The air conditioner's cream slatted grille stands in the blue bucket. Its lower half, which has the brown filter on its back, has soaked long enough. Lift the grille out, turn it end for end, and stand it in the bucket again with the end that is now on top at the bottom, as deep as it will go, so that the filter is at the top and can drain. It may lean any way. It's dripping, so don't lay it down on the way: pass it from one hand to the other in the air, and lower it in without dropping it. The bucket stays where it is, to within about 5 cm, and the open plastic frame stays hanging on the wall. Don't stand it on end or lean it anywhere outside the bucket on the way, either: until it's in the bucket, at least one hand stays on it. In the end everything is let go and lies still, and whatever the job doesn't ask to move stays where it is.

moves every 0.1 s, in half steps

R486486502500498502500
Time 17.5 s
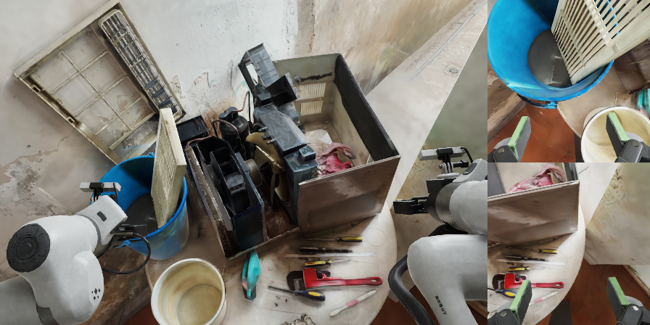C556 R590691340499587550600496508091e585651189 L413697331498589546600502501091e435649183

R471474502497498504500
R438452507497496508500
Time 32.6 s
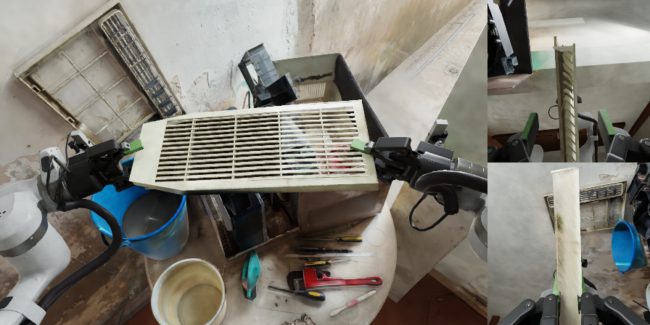C556 R546647350412500547500600501021e592640201 L440651356593497538497400500075e393638213

L499498494
L497496495
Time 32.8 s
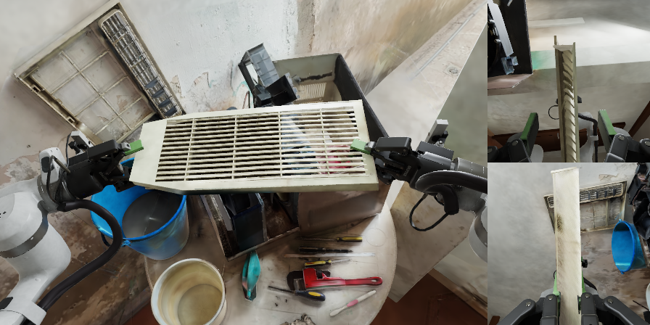C556 R547647350412500547500600501021e592640201 L440651356593497538497400500075e393638212

L497498495
hold
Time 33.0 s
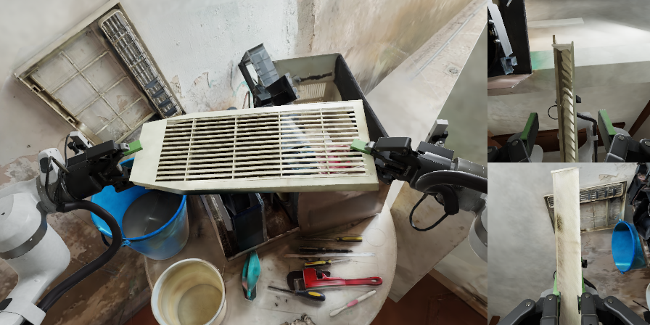C556 R547647350412500547500600501021e592640201 L440651355593497538497400500075e393638212

hold
hold
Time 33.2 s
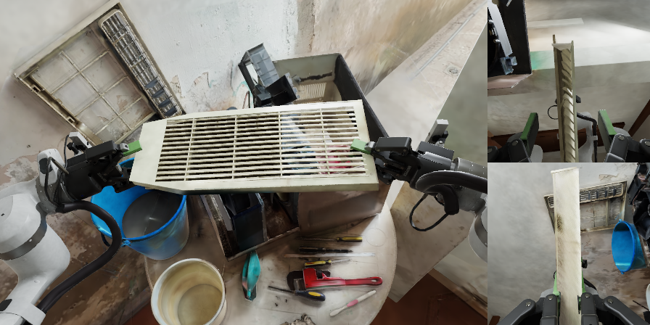C556 R547647350412499547500600501021e592640201 L440651355592497538496400500075e393638212

hold
hold
L500500502498500500460
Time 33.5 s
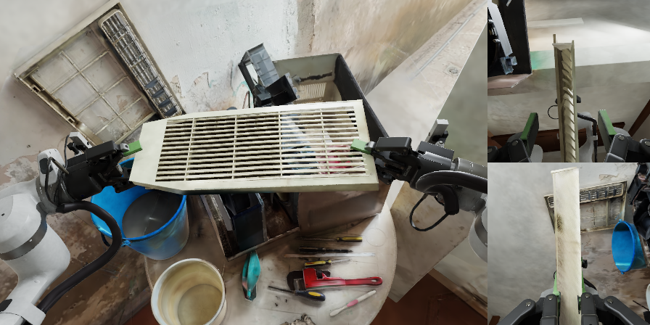C556 R547647350412499547500600501021e592640201 L440651355592497538496400500073e393638212

L500500502498500500460
L500500502498500500460
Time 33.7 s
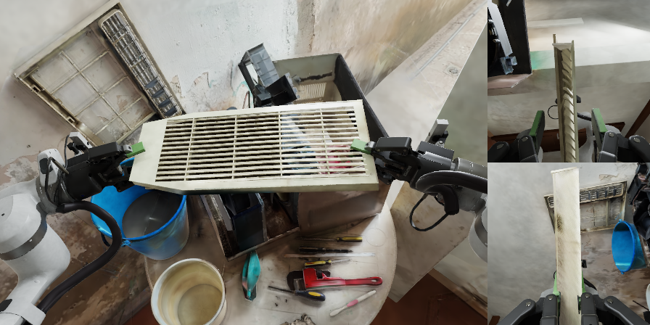C556 R547647350412499547500600501021e592640201 L440651355592497538496400500056e393638212

L500500502498500500460
L500500502498500500460
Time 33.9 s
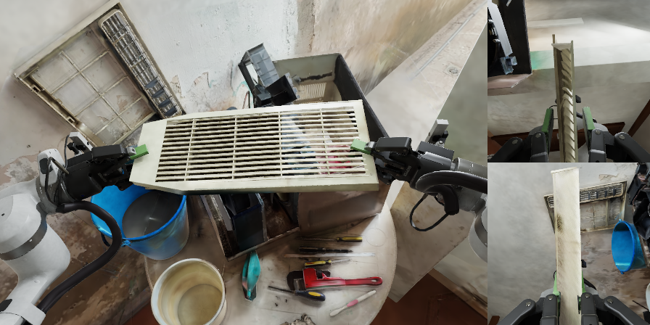C556 R547647350412500547500600501021e592640201 L440651355592497538496400500035e393638212

L500500502498500500460
L500500502498500500471
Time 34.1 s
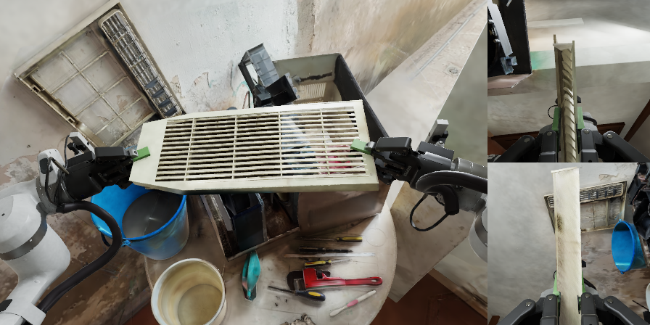C556 R547647350412500547500600501021e592640201 L440651355592497538496400500021e393638212

L500500500500500500480
L500500500500500500480
L500500500500500500480
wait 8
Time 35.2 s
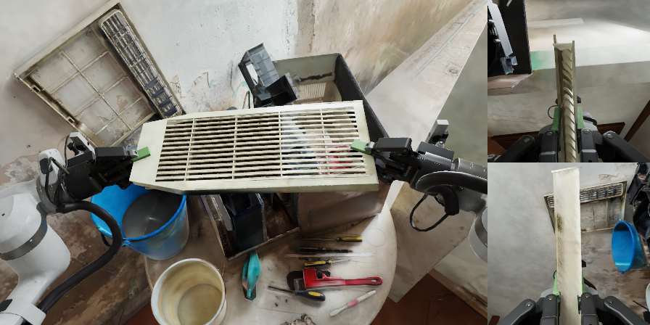C556 R547647350412500547500600501021e592640201 L440651355592497538496400500021e393638212

R500500500498500500540
R500500498498500500540
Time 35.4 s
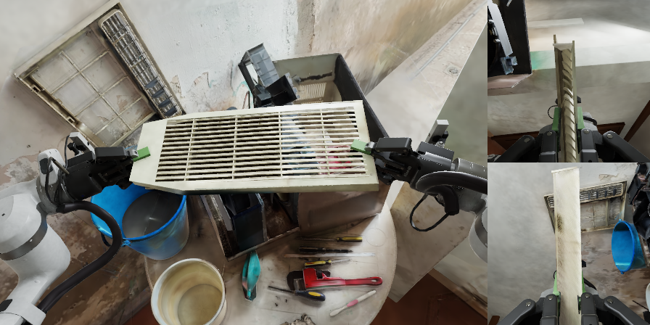C556 R547647350412499547500600501026e592641201 L440651355592497538497400500021e393638212

R502500498498500500540
R502502500498500500540
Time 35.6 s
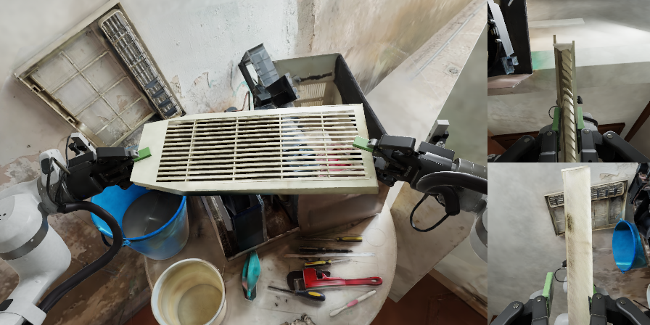C556 R547647350412499547499600501041e592641200 L440652355592497538497400500021e393638212

R506506499498502500540 L498494500
R508508499498502498540 L498494500
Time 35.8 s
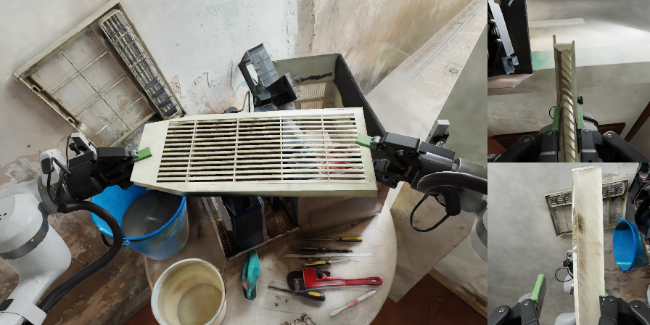C556 R547646350412499547499600501066e592641200 L440652355592497538497400501021e393638212

R528508490498502498530 L498494500
R548508479498502498521 L498494500
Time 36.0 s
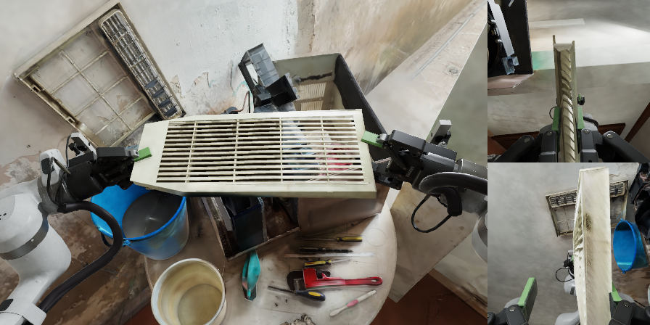C556 R548646349412499547499600501086e592642199 L440652355592497538497400501021e393638212

R574510464498500498511 L498492498
R590512455 L500492498
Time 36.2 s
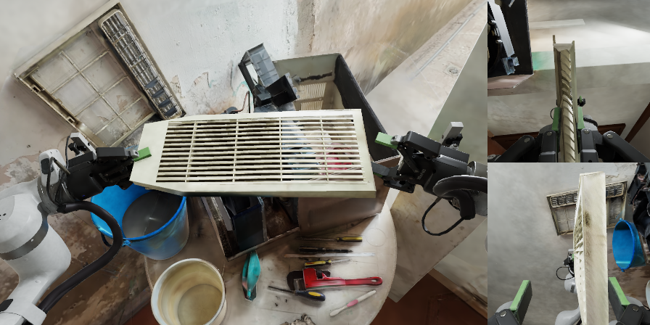C556 R554645347412499547499600501091e591643198 L440652355592497538497400501021e393638212

R586514454 L493480491502496502490
R573516460 L484468484501492506490
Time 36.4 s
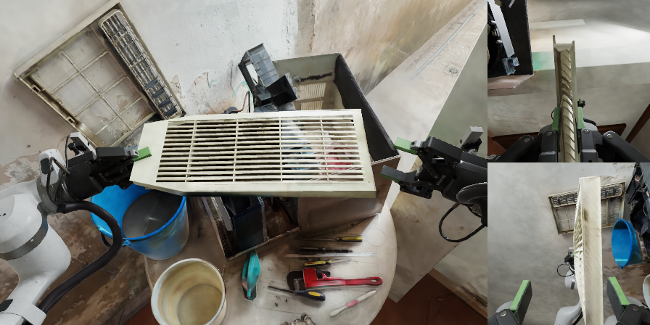C556 R561645343412498547499600501091e591645195 L440651355592498539498400500021e394638211

R547516471 L466444469500482514490
R529516482 L452426455497474520490
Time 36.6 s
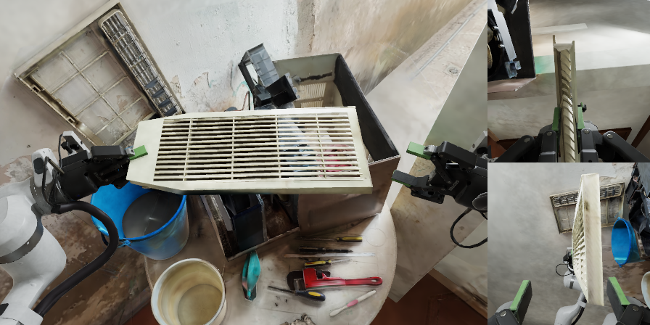C556 R565645340412498547498600502091e591646194 L438648354590502543502400499021e397639207

R513518492 L435400436496462528490
R506518499 L422382424495454534490
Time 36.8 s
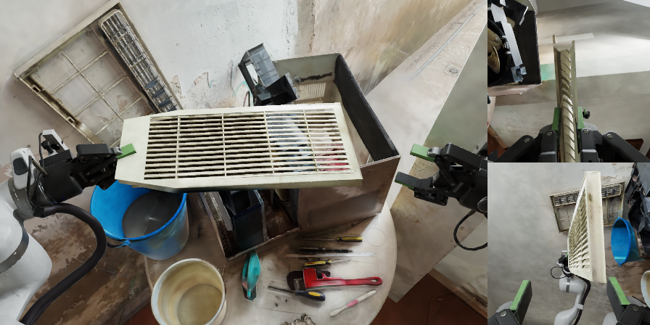C556 R565645340412498547498600502091e590647193 L433641350585509551511401501021e402641200

R504518503 L417376419492450537490
R504518503 L417378421489448537490
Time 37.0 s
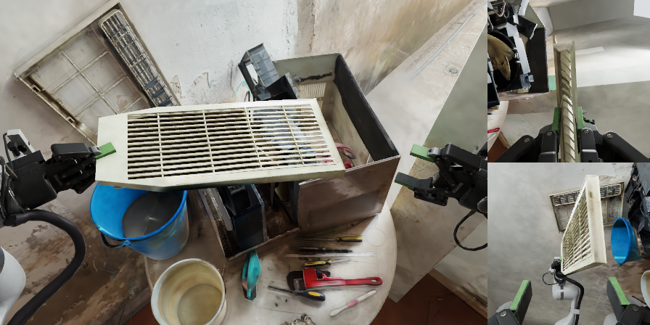C556 R565645339412498547498600501091e590647193 L429634345579516559518402502021e409643193

R504516503 L419390431485446536490
R503514505 L421400444483444536490
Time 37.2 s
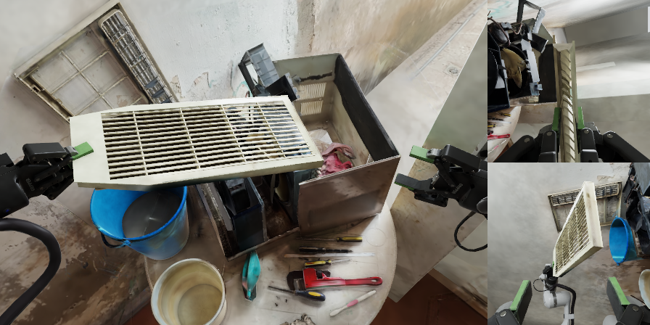C556 R566646339412499547499600501091e591647193 L421623338565528571530405509021e419646186

R503510505 L426412455479446535490
R503506505 L429420461475446533490
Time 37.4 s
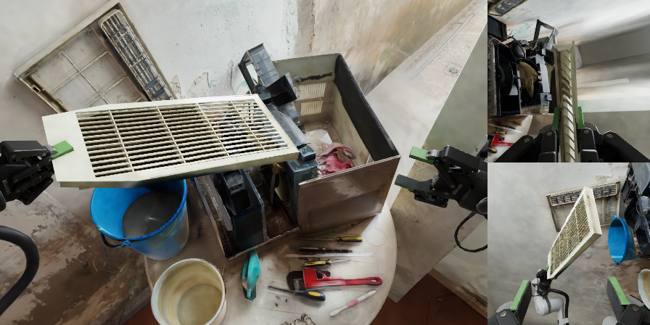C556 R566647339412500547500600500091e591647193 L418617334555534576536408515021e425647185

R501502504 L432432470471446532490
R501502504 L433440476469446530490
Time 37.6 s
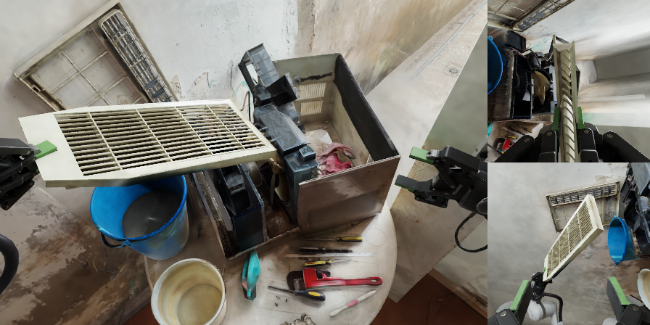C556 R566647339412500547500600500091e591647193 L413611329537545581542414528021e434646186

R501500504 L435450488467444530490
R501500504 L434456496466444527490
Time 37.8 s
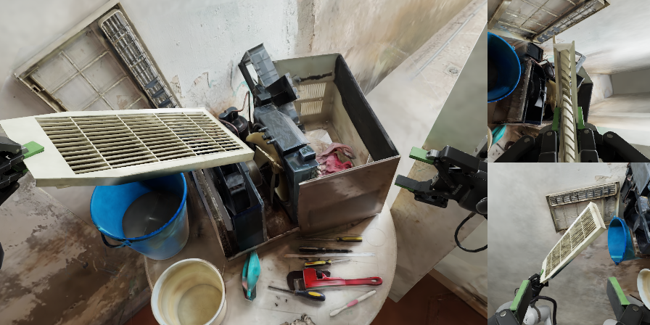C556 R566647339412500547500600500091e591647193 L410608327523554581545420540021e440645188

L437466505462442525490
L440472509462442523490
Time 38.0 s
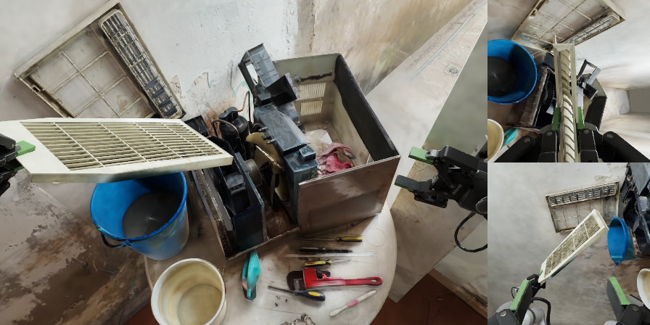C556 R566648340412500547500600500091e591647193 L408607326511560579544425550021e445643191

R502496502 L443480516461442520490
R502496502 L445484518461442520490
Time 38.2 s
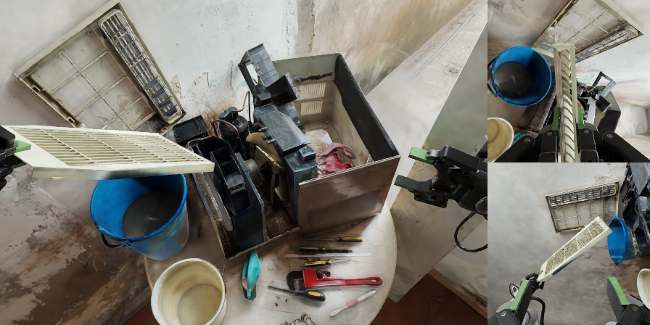C556 R566648340412500547500600500091e591647193 L406606326497567574541433562021e449641196

R502496502 L449486519463444517490
R500496502 L451488517465448515490
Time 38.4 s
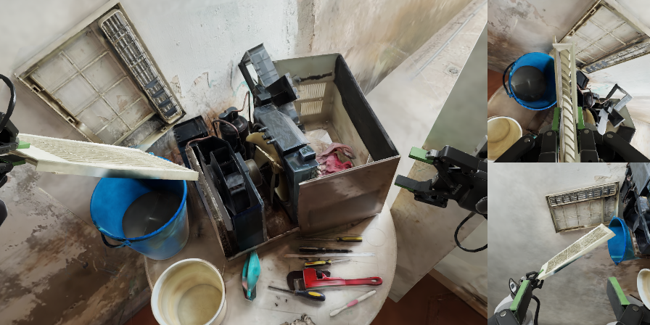C556 R566648340412500547500600500091e591647193 L405607327482575563534444576021e453637203

L455486516470456510490
L458486512475462508490
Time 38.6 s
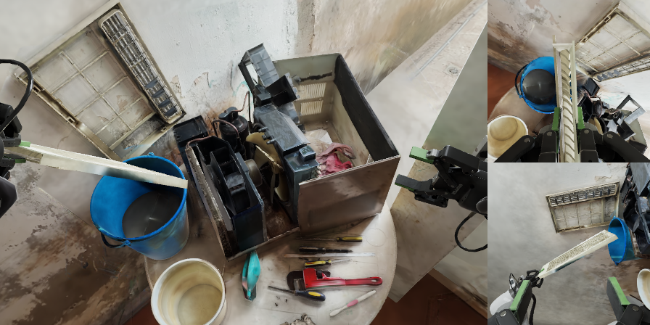C556 R566647340412500547500600500091e591647193 L404608328474579555527451583021e455635208

L460484510483472506490
L463482507487478504490
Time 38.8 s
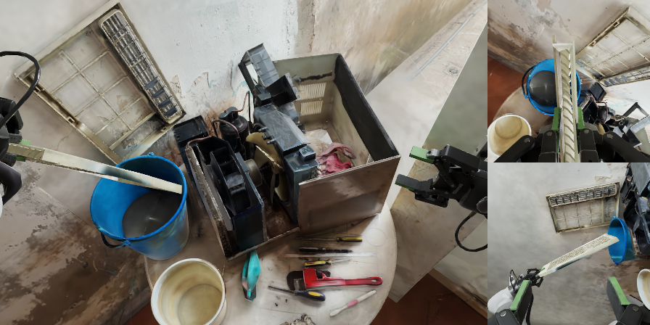C556 R566647340412500547500600500091e591647193 L403608328471581551523455586021e455634211

L465480505493484503490
L469480502495488503490
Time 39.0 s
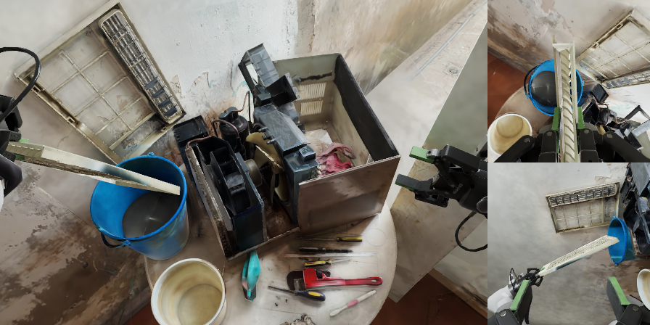C556 R566647340412500547500600500091e591647193 L402608329470582548521457588021e455632214

L470482500497490504490
L472484500497490504490
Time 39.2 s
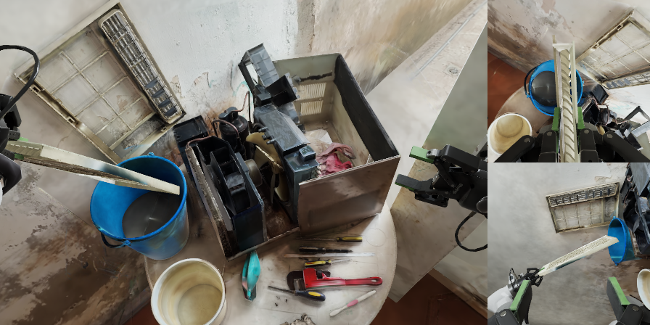C556 R566647340412500547500600500091e591647194 L402607329469582547520457588021e455632214

L472484500497492504490
L476486500497494504490
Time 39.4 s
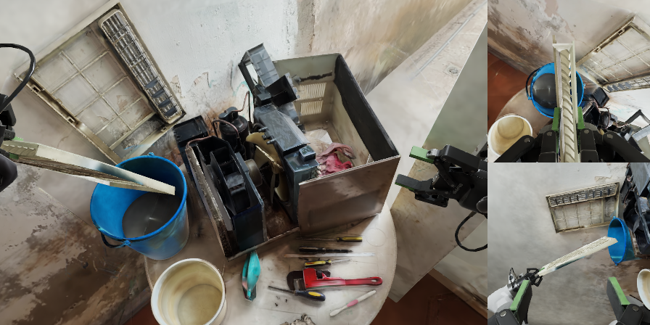C556 R566647340412500547500600500091e591647194 L400606328467582546519458589021e454632215

L485492504
L493496503
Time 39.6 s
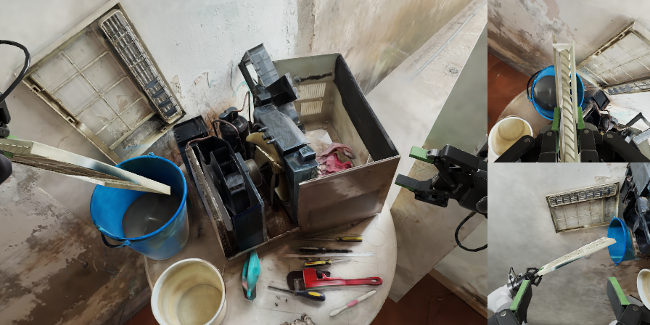C556 R566647340412500547500600500091e591647194 L399606329466582546518458589021e453631216

hold
hold
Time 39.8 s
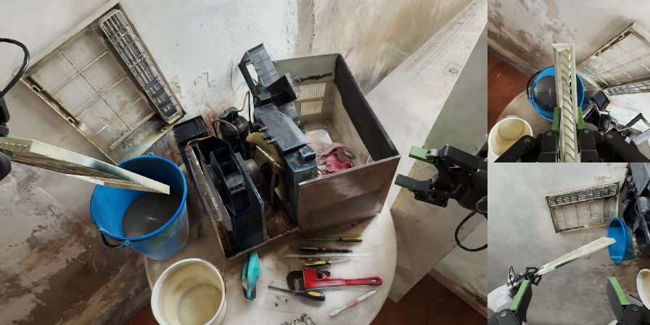C556 R566647340412500547500600500091e591647194 L399605329466583545518458589021e453631217

L503500496
L503502496
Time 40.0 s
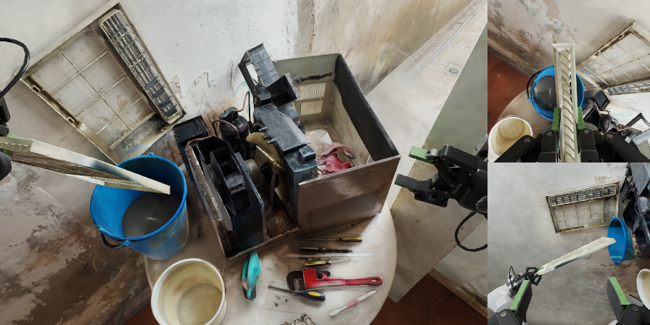C556 R566647340412500547500600500091e591647194 L399605329466583545518458589021e453631217

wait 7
L498504500
L498504500
hold
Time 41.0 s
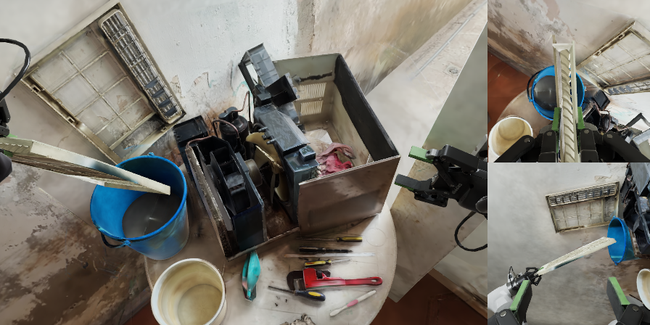C556 R566647340412500547500600500091e591647194 L399605329466583545518458589021e453631217

hold
hold
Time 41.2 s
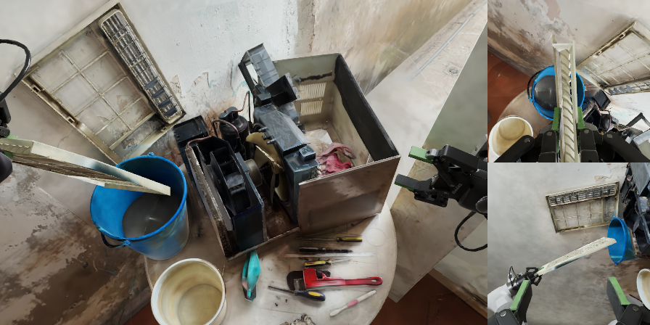C556 R566647340412500547500600500091e591647194 L399606329466583545518459589021e453631216

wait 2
L500518500
L500536500
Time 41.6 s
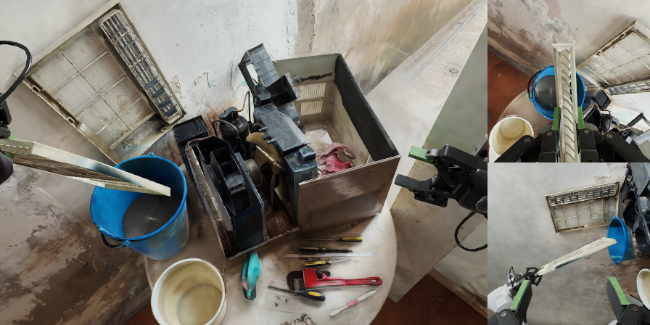C556 R566647340412500547500600500091e591647194 L399606329466583545518459589021e453631216

L500568498
L500592498502500498490
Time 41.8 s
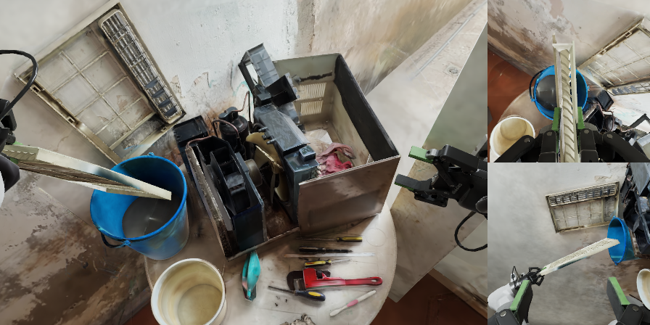C556 R566647340412500547500600500091e591647194 L399611328466583544517460590021e455633214

L502622498
L506644499
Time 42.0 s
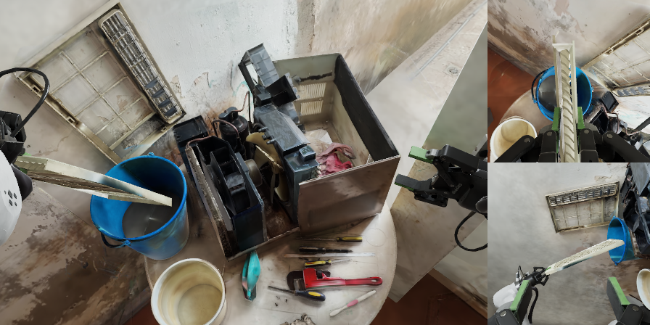C556 R566647340412500547500600500091e591647194 L398617328466584543517461590021e457634212

L510658499504502499490
L514664500506502499490
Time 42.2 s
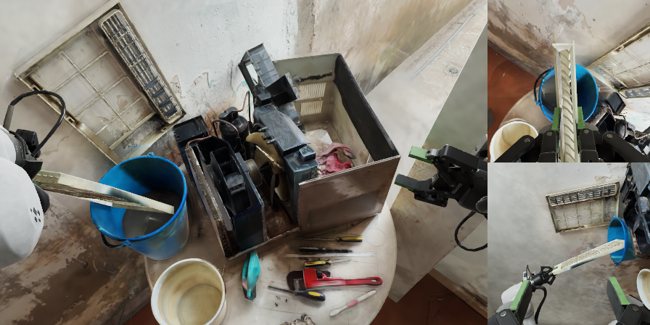C556 R566647340412500547500600500091e591647194 L397631328465584542517462591021e460638206

L516648500508502497490
L516630500508502497490
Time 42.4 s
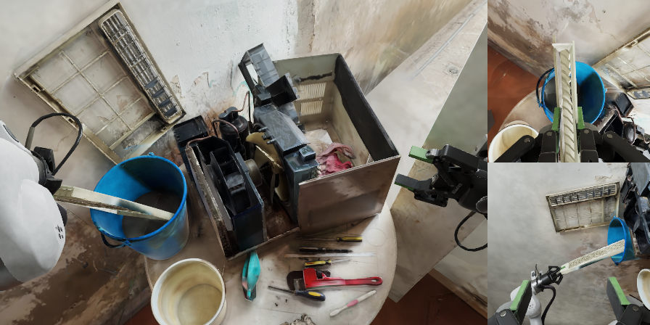C556 R566647340412500547500600500091e591647194 L397642328465584541517462591021e462642202

L518604501509502495490
L516584500508502497490
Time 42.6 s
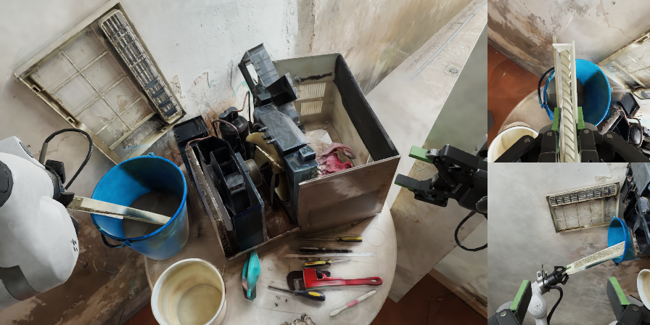C556 R566647340412500547500600500091e591647194 L397649328465584541517462591021e463644200

L516562504508502497490
L515548506508502497490
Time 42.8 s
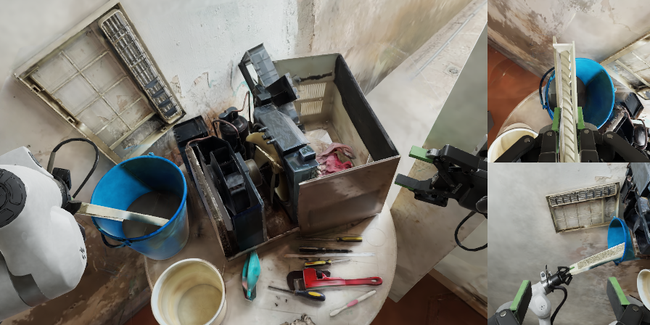C556 R566647340412500547500600500091e591647194 L397655327465584542517462591021e465646197

L515536506509502495490
L517530507507502495490
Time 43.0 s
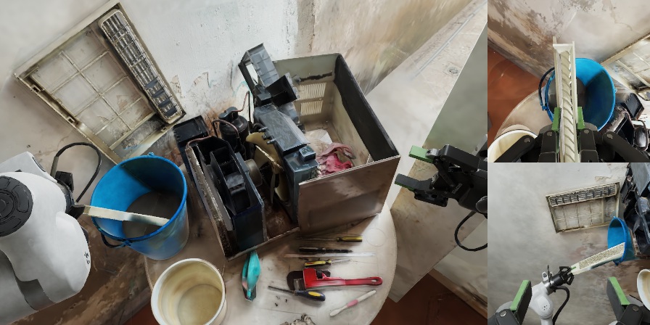C556 R566647340412500547500600500091e591647194 L397657327464583543517461590021e465647196

L517526507505502495490
L517522507505502495490
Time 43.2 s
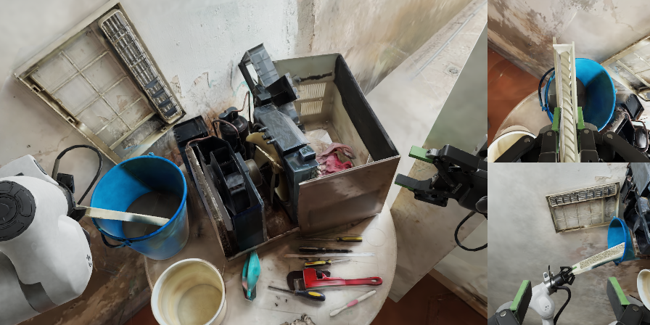C556 R566647340412500547500600500091e591647194 L397659327464583543517460590021e465648196

L519518507505504495490
L519518507503504494490
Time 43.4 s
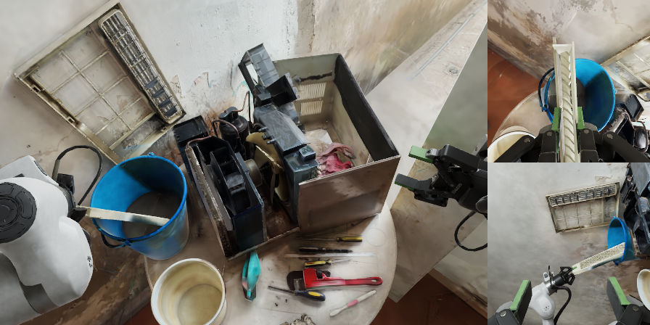C556 R566647340412500547500600500091e591647194 L397659327464582544517460590021e466648196

L519518507503504494490
L519518507503504494490
L519518507503504494490
L519516507503504494490
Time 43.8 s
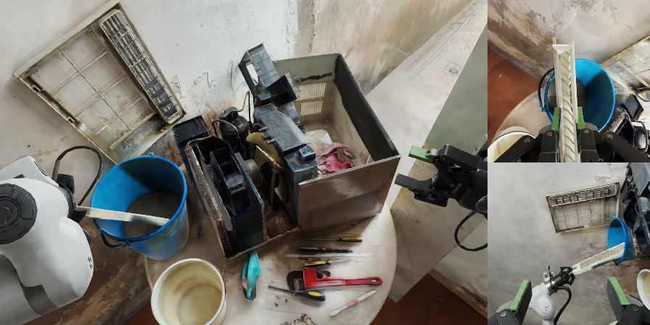C556 R566647340412500547500600500091e591647194 L397659327464582544517460590021e466649195

L519516509503504494490
L519516509501504494490
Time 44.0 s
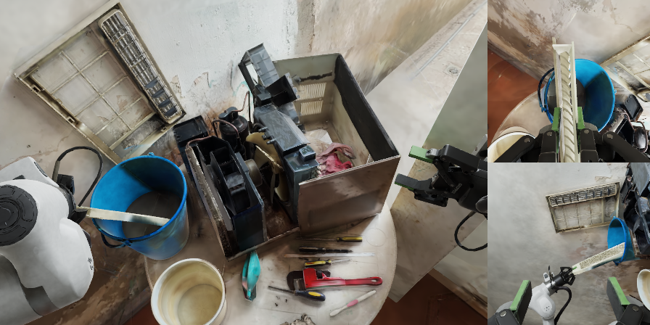C556 R566647340412500547500600500091e591647194 L397659327464582544517459590021e466649195

L519516509501504494490
L519516509501504494490
L509510505501502494540
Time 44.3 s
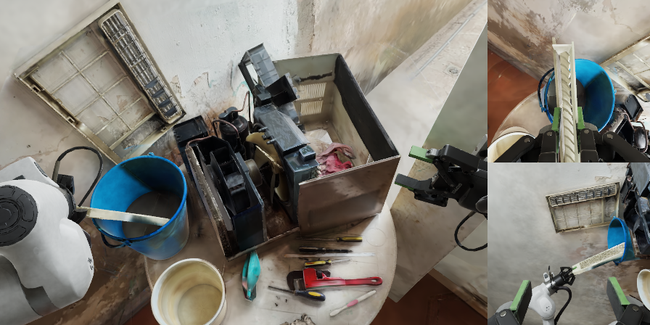C556 R566647340412500547500600500091e591647194 L397659327464582544517459590021e466649195

L500504502501502496540
L500502502501502496540
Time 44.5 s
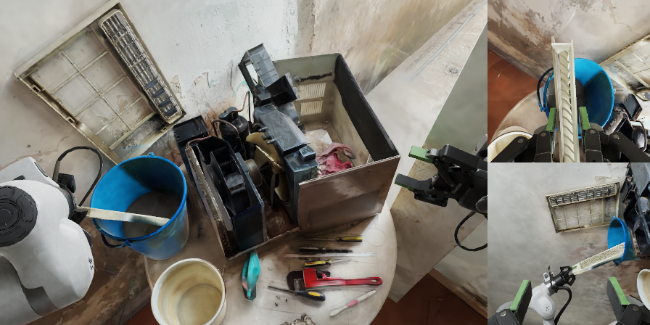C556 R566647340412500547500600500091e591647194 L397659327464582545517459590031e466649195

L498500498500502498540
L499496496498502498540
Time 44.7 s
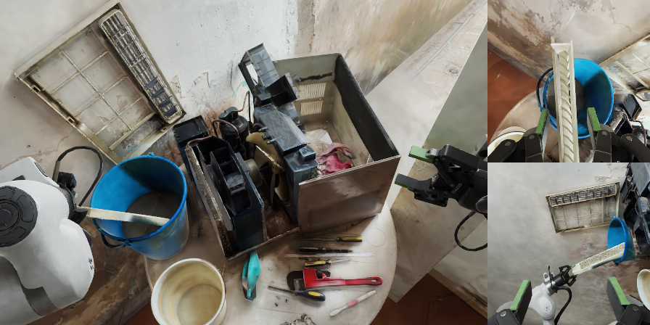C556 R566647340412500547500600500091e591647194 L397659327464582545517459589050e466649195

L501494494498502498540
L508478485498502498531
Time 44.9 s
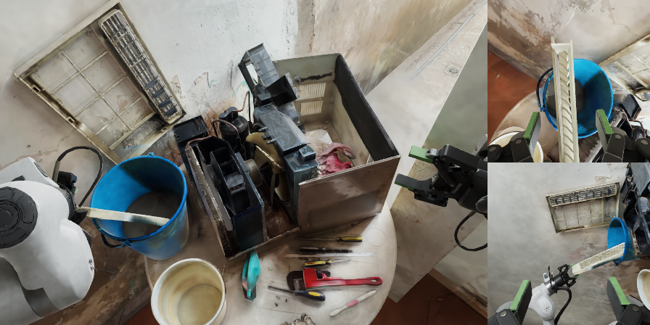C556 R566647340412500547500600500091e591647194 L397658327464581545517458589075e466649195

L516460476498502498520
L527436466497502495511
